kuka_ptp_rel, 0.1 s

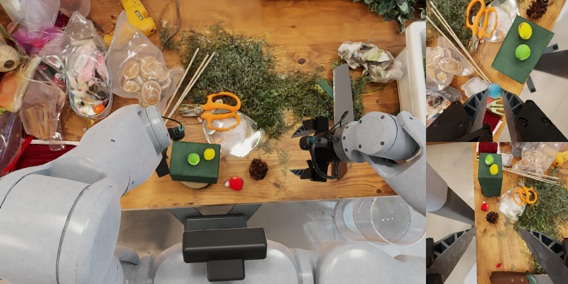R joints -1 9 -5 -136 37 35 59, 243 -183 191, 7 49 -87, 99 -14 0, 77. L joints 106 94 -103 -136 -121 13 -17, 269 143 178, 10 2 -99, -93 -36 -10, 22. Camera 100 14 1074, 20 -1 -98, -5 -100 0

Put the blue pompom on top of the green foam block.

R: GRIP(76.7)
L: PTP_REL {A1 1.17, A2 0.83, A3 -2.18, A4 0.79, A5 -1.21, A6 0.31, A7 -0.44}
L: GRIP(19.8)
